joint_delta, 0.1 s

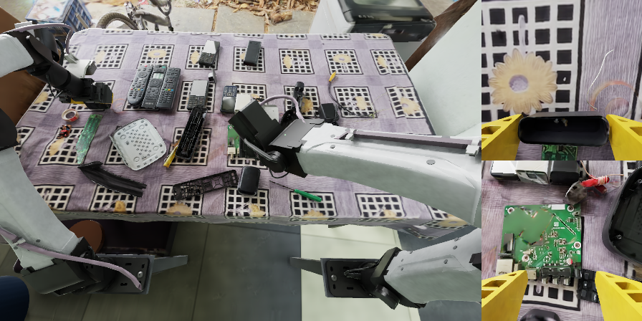R joints 47 103 62 -22 24 40, 325 -58 66, 57 3 -82, 3 -100 -2, 63. L joints 20 134 109 -48 4 17, 494 475 38, 30 4 -95, 4 -100 -3, 74. Camera 54 -5 542, 42 0 -91, 2 -100 0

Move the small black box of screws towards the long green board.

R508509495500517505499 L503501490510516508459
